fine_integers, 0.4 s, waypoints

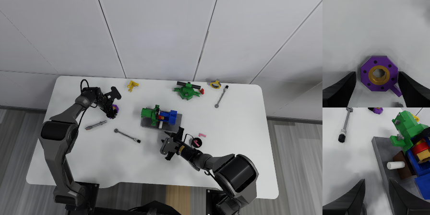R 273 -50 53, 54 59 -60, 84 -37 39, 37. L 421 251 17, 8 -10 -99, -80 -60 0, 71. Camera 58 -45 958, 38 3 -92, 5 -100 -1
27330,-5027,5285,-21065,-16826,-13223,3715,42062,25109,1692,27574,-13776,1771,7148

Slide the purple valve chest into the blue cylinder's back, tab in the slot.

27312,-5004,5290,-21054,-16823,-13237,3772,41960,24903,1455,27524,-13839,1725,3166
